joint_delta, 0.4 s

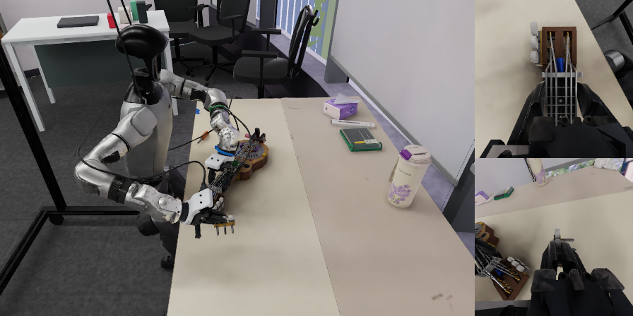R joints 47 -66 -32 -15 79 11 19, 230 -317 96, 87 21 -44, 10 -96 -26, 7. L joints -86 9 -77 11 -33 43 -48, 206 -131 44, -23 -44 -87, -89 46 0, 44. Camera 257 -963 768, 1 81 -59, 100 -2 0

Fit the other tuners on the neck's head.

R645545365379424484599493 L500500500500500500500484
